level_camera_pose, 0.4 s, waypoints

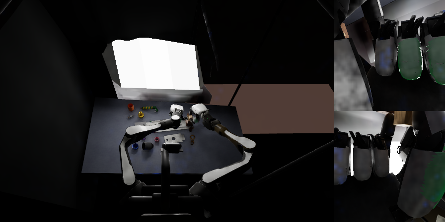R 193 1172 703, -69 73 2, 13 15 -98, 32, tips 30 103 70, 32 45 75, 19 75 5, 35 73 -7, 50 72 -24. L 93 1204 701, 49 87 3, -7 1 100, 18, tips 39 -99 65, 37 -55 68, 19 -76 8, 34 -74 -5, 46 -74 -24. Camera 1294, 1 84 54, 100 -1 0
R548793426431573502513515402032t500500500i500500500m500500500r500500500l500500500 L523801425549587503493501600018t500500500i500500500m500500500r500500500l500500500

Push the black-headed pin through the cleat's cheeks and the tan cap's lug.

R559789435436576504505509401038t500498500i500501500 L523801425550587503493500600000
